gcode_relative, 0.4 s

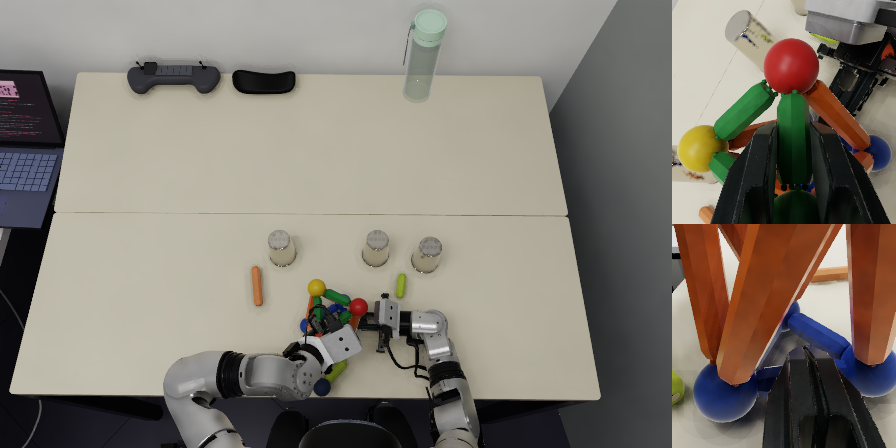R 285 -19 33, 13 98 -15, 99 -13 2, 0. L 261 -4 128, 68 -47 -56, -74 -45 -51, 17. Camera 39 2 1020, 42 -1 -91, -4 -100 -1

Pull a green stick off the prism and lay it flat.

T1 G91 G1 X0.4 Y-0.7 Z0.8 A0.0 B0.0 C-0.1 S0.0
T2 G91 G1 X-0.9 Y-1.0 Z21.2 A-0.1 B-0.2 C0.0 S0.0
